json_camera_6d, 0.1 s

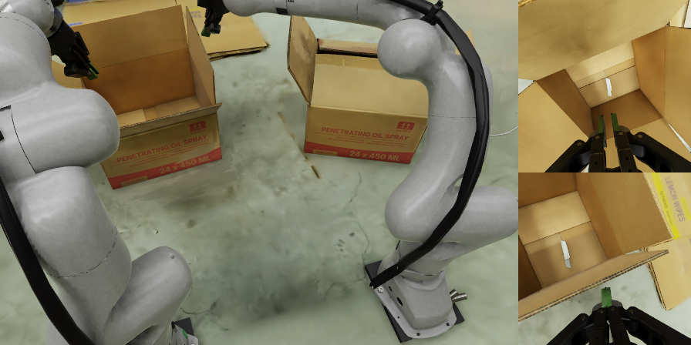R -149 -395 1233, -40 41 82, -6 -90 43, 0. L -423 -252 1107, 27 42 87, -12 -88 46, 13. Camera 1091, 0 -58 -81
{"right": {"position": [-0.149, -0.395, 1.233], "rotation": [-0.917, -0.119, -0.382, -0.061, -0.902, 0.427], "gripper": 0.000}, "left": {"position": [-0.423, -0.252, 1.107], "rotation": [-0.956, 0.228, 0.183, -0.121, -0.879, 0.462], "gripper": 0.013}}

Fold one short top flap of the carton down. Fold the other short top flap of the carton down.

{"right": {"position": [-0.149, -0.395, 1.233], "rotation": [-0.916, -0.119, -0.383, -0.060, -0.903, 0.425], "gripper": 0.000}, "left": {"position": [-0.442, -0.247, 1.093], "rotation": [-0.955, 0.241, 0.174, -0.138, -0.878, 0.459], "gripper": 0.007}}
